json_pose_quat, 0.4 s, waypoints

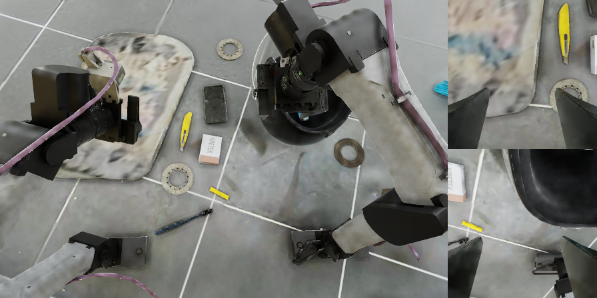R 302 -151 247, 26 -1 -97, 1 -100 1, 87. L 302 223 210, 63 -16 -76, -26 -97 0, 73. Camera 66 3 728, 30 -3 -95, -3 -100 2
{"right": {"position": [0.302, -0.151, 0.247], "rotation": [0.006, 0.991, 0.008, 0.132], "gripper": 0.087}, "left": {"position": [0.302, 0.223, 0.210], "rotation": [0.043, 0.931, -0.122, 0.341], "gripper": 0.073}}

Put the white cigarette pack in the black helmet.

{"right": {"position": [0.285, -0.028, 0.156], "rotation": [0.008, 0.989, -0.060, 0.134]}, "left": {"rotation": [0.043, 0.931, -0.121, 0.341], "gripper": 0.074}}
